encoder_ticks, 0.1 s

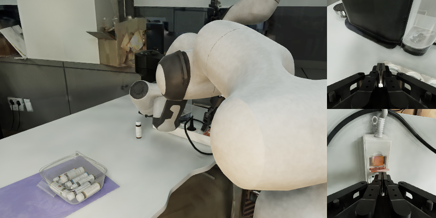R joints 24 32 13 -126 122 180 33, 476 -170 69, 30 28 -91, -15 96 25, 1. L joints -26 79 -4 -51 -76 163 51, 722 -134 62, 39 -67 -63, -87 -49 -1, 2. Camera -40 698 555, 60 -70 -38, -76 -65 0
2319,2412,2194,619,3435,4092,2423,1,1752,2942,2001,1473,1187,3899,2627,2

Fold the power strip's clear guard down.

2381,2381,2135,581,3513,4062,2364,0,1756,2947,1999,1472,1182,3897,2634,2
